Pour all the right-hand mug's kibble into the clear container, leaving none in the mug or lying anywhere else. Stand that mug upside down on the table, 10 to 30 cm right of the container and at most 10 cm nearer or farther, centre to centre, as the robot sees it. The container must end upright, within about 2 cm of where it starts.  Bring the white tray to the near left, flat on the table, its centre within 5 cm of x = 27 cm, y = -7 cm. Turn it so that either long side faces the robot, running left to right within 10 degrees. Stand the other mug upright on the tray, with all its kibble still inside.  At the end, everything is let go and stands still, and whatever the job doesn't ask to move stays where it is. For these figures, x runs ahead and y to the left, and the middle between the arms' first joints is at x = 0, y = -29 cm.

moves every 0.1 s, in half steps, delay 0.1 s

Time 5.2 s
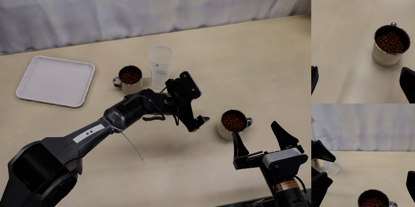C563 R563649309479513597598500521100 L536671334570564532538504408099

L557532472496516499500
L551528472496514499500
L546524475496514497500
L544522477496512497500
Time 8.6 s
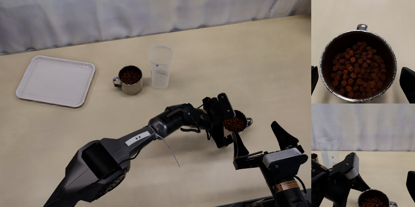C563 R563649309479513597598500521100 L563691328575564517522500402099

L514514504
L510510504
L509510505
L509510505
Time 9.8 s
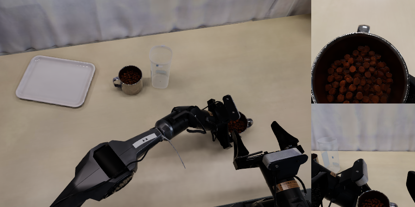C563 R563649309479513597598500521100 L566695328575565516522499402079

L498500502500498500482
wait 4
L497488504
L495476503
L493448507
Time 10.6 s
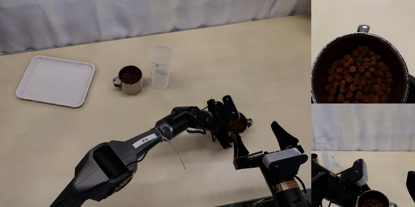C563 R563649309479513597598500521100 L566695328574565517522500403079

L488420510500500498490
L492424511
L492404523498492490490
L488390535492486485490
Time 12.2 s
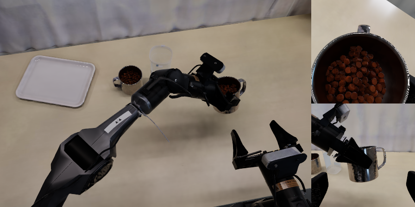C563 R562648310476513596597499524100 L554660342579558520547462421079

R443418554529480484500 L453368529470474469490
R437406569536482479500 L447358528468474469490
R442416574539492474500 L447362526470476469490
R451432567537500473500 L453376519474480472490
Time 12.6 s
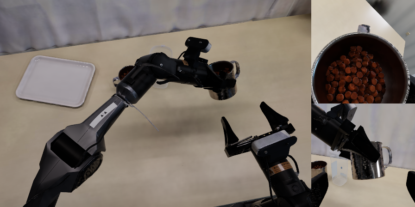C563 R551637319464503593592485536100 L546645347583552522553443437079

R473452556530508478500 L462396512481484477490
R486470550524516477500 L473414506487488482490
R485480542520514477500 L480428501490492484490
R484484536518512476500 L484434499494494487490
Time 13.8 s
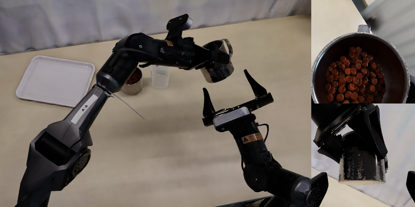C563 R543632333475490596586451517100 L540631349586546524551430451079

R495496509507506491500 L498484502
R499496508505504495500 L500492500
R501494504
R499496504 L502504498
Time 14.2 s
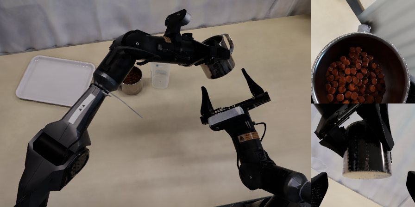C563 R543632334476489596584448515100 L540628349586544525550429450079

R497496504 L502504498
R498496502 L500504498
L500506500
L500506500
L500506498
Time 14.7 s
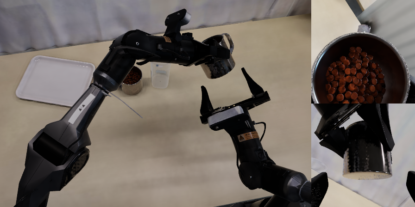C563 R542632334476488596584447514100 L540628349587544525550429450079

L500504500
L500504500
L500504500
hold
R498498510
R495496519
R490492535
R485492542
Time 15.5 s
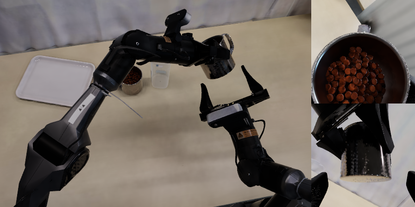C563 R542631337478487597584447512100 L540628349587544524550429450079

R486496538
R487500534
R489502529
R490502525
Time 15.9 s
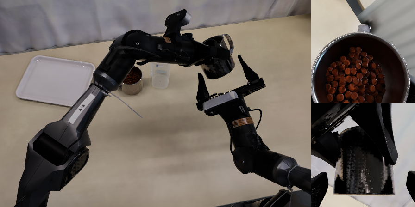C563 R540629343477487597584447512100 L540628349586544524550429450079

R493502521
R493502519
R494504513
R494504513
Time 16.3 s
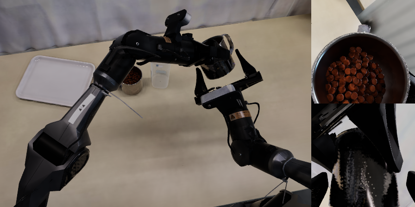C563 R539629346477487597584447513100 L540628349586544524550429450079

R494504513
R496502514
R497504508
R497504504
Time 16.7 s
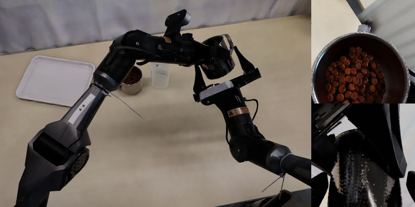C563 R539629348477487597584447513100 L540628349586544524550429450079

R498506502498498500460
R498504502498498500460
R498504502498498502475
R502502500500500502482
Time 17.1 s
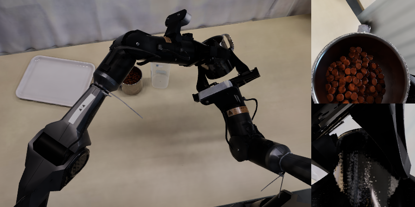C563 R538629349476488596583446514079 L540628349587544524550429450079

R502502500500500502482
R502502500500500502482
hold
hold
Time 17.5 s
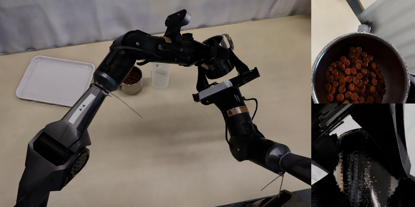C563 R538629349476488596583446514079 L540628349586544525550429450079

hold
hold
L500500500500500500522
R502500500 L500502500500500500522
R500498498 L500502500500500500516
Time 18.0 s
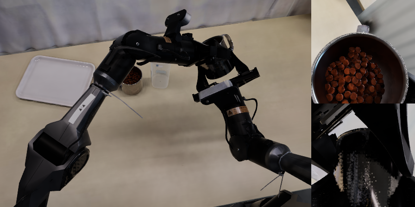C563 R538631349476489597584448515079 L540628349587544525550429450098

R500490498 L500506500
R500486498 L486504498
R500486498 L473498494
R498488498 L451486490500500502500
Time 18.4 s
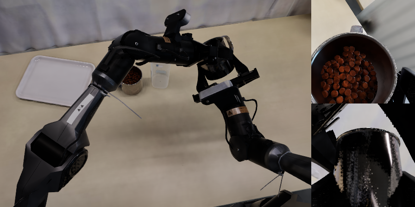C563 R539631349476490597584448515079 L538627348587544524549429450099

R500488498 L431476487
R498486498 L445482491
R495490503505500497490 L442498497505498509500
R491494507503498494490 L435514504508498513500
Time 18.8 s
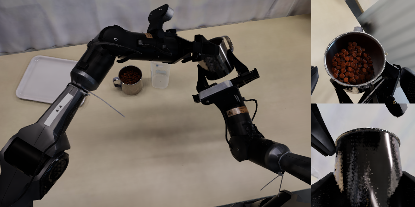C563 R539631349476490597584447515079 L528621347586543527550429450099

R485502516501496492490 L431540515513498522500
R478510523500496488490 L430556532518498527500
R476516525498494488490 L438562535518496529500
R476518527498494486490 L440566537520496529500
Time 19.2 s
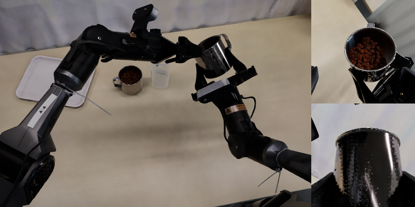C563 R537632351475491596581444516079 L518626350581549531558439446099

R476520527498494486490 L437566539521496532500
R478520527498494486490 L439562539522496530500
R478522527498494486490 L433562538521498532500
R477522529496494485490 L429562538521498532500
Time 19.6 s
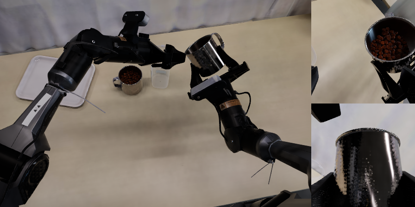C563 R534635355472494596577439519079 L510634354574556536565452441099

R478522527496494485490 L432558534519498531500
R478524527496494485490 L430558532519500533500
R480528527498494486490 L427560529519500535500
R482526525498494486490 L431556526517502533500
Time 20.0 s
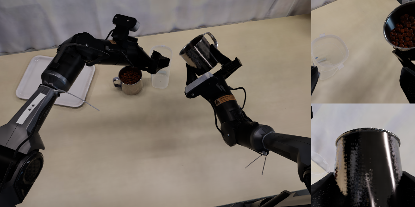C563 R531640359469500595571434523079 L498643359564564543572471436099

R482528525498492486490 L428558523515502533500
R482526525498492486490 L426558521515504535500
R482526525498494488490 L428554519515504533500
R482524522498494490490 L435548516513506530500
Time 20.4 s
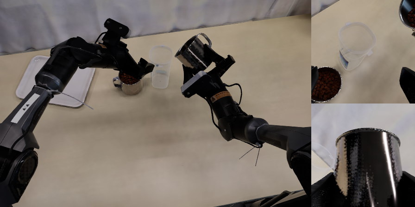C563 R528646363466504594565429527079 L487651362554570547573488433099

R487520520497496491490 L444540511510506526500
R489516517499496492490 L452534509508504524500
R492514515499496492490 L461530506507504519500
R492510511499496494490 L467526505505502517500
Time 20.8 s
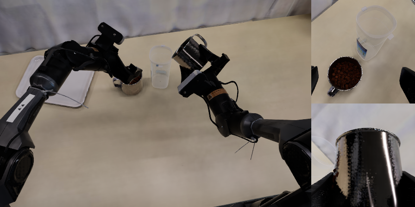C563 R527649365464507593562427529079 L480655363547573549572500431099

R494508511 L473522506506502513500
R495506509 L475522504504502513500
R495506509501498496490 L477520504504502513500
R495504509 L477520504502502512500
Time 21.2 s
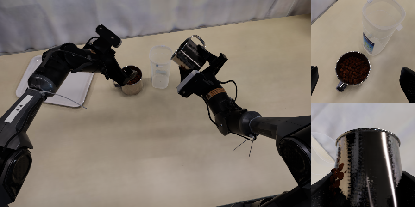C563 R526651366464509593560426531079 L477657364544574550571505430099

R495502509 L475520504502502510500
R495502507 L479518503503500509500
R497500506 L486516502501500508500
R497498506 L490512502
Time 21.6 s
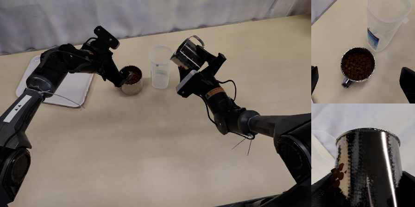C563 R526652366463510593559426531079 L474658364543575550570507429099

R497496506 L492510501
R497496506 L494510501
R497494504 L496510501
R498494502 L496508501
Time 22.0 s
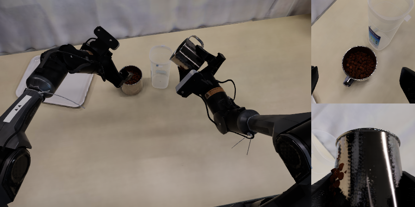C563 R526652367463510592559425531079 L474659364541576550570509429099

R500496502 L498508502
L498506500
L500506500
L500506500
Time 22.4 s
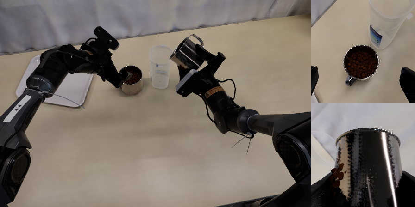C563 R526652367463509592559425531079 L473659364541576551570510429099

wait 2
R498498502497498495490 L488510500501502504500
R497498504495496491490 L476516500503504509500
R493498507489492482490 L453528501505508521500
R493494509486490474490 L433534502509510530500
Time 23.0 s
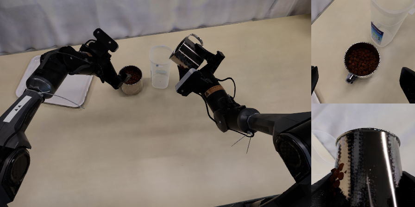C563 R525652368462513592555424534079 L470662364539577550569513428099

R493492507489492478490 L439528503508510528500
R493494507490492476490 L435528500509512530500
R493494507488490472490 L432526497509514532500
R493494507488492474490 L436522496508514530500
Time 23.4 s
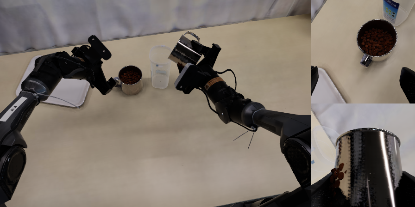C563 R523652370459524588542419541079 L460669364529581551561525425099

R493492507488490472490 L432522495507516531500
R491494507489490470490 L428524493509518534500
R493494505490492472490 L438518492508516530500
R493492505491492470490 L435522488505518531500
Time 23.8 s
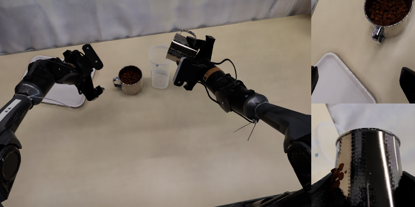C563 R522651372459534585529417547079 L450674363520584551551535421099

R491490505489490468490 L431522485505520533500
R492490501492492474490 L443516487504518527500
R490492498492492474490 L440520484503520531500
R490494498492494474490 L434522480503524533500
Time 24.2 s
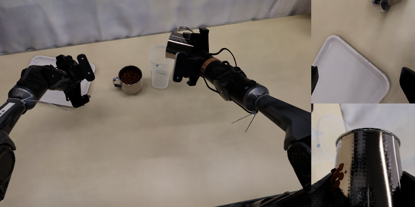C563 R521650374462544581512415552079 L439679360511586550535544417099

R490494498493496481490 L448516484502520527500
R492498497495496483490 L445518479499522530500
R492504497492496485490 L439520474499524532500
R493506495494498489490 L453514478500520524500
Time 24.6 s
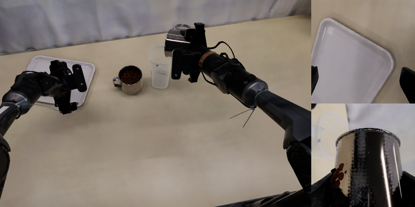C563 R520648374464549579502416554079 L430684356503587549518547414099

R493506495494498487490 L449518474498524528500
R493506495494498487490 L444520471497528530500
R494504497495500491490 L459512477498522524500
R494504497493500491490 L459512475496522524500
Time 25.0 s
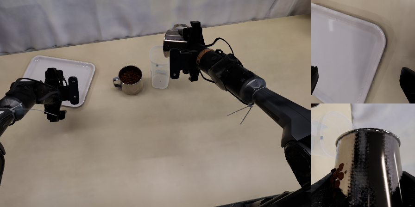C563 R520648375466552578496416554079 L422687352498588547502547412099

R494504497494500489490 L461512476497522522500
R495504495493500491490 L469508481497518518500
R495504495493500491490 L476504486498514512500
R495504495494498489490 L485500492501508508500
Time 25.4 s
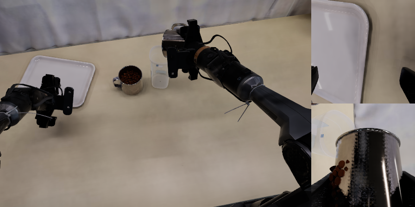C563 R519648375468555577492417556079 L416690348494589545487544411099

R495502495494498485490 L491496495501506506500
R495502495495498483490 L494496497
R495502495494498485490 L496494499
R494504497492498485490 L498494500
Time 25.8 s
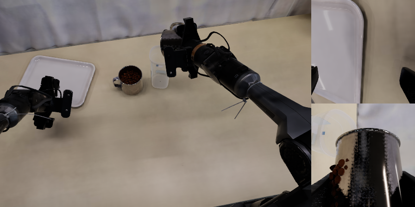C563 R518647376470558576485418556079 L416691347493589545484544411099

R494504497492498485490 L498494500
R495504495492498485490 L498494500
R493504493492500485490 L498496500
R493506493492500485490
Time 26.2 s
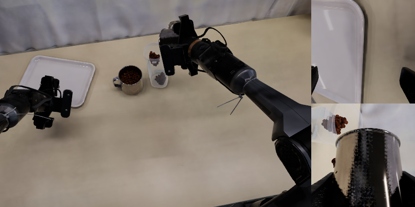C563 R517647376474561575478420556079 L415690347493589546484544412099

R493508493493500483490
R497512493493500483490
R497514493489500478490
R497516491488500474490
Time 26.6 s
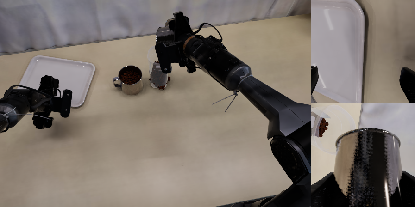C563 R515645377477563575471422556079 L415690347493589546483544412099

R495518491487502468490
R493518491488502462490
R497518491489502470490
R502518490489502470490
